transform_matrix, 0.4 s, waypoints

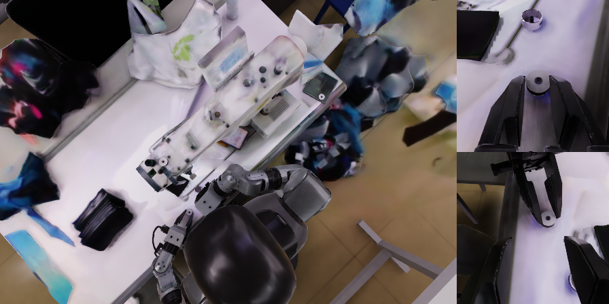R 107 84 67, -7 80 -60, 100 8 -1, 41. L 116 147 16, 35 -79 -50, -92 -39 -1, 19. Camera 147 -59 792, 5 -4 -100, -66 -75 0
right matrix: -0.045 0.996 -0.071 0.107 0.595 0.084 0.799 0.084 0.802 -0.006 -0.597 0.067; gripper: 0.041
left matrix: 0.186 -0.920 0.346 0.116 -0.468 -0.393 -0.791 0.147 0.864 -0.015 -0.504 0.016; gripper: 0.019

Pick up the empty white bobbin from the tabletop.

right matrix: -0.045 0.996 -0.071 0.107 0.596 0.084 0.799 0.084 0.802 -0.007 -0.597 0.067; gripper: 0.042
left matrix: 0.193 -0.921 0.338 0.115 -0.462 -0.389 -0.797 0.144 0.866 -0.002 -0.501 0.014; gripper: 0.032
